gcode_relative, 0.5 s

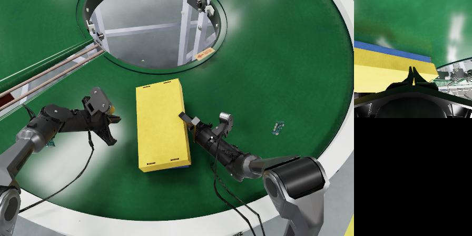R 411 -72 87, 75 65 -16, -4 28 96, 46. L 407 136 93, 40 -58 -71, 85 53 4, 0. Camera -2 2 850, 48 -6 -88, -2 -100 5

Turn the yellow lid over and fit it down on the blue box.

T1 G91 G1 X-0.1 Y3.6 Z8.2 A0.9 B-1.3 C0.7 S0.6
T2 G91 G1 X-9.3 Y-36.2 Z-26.6 A-0.6 B1.2 C-0.9 S0.0
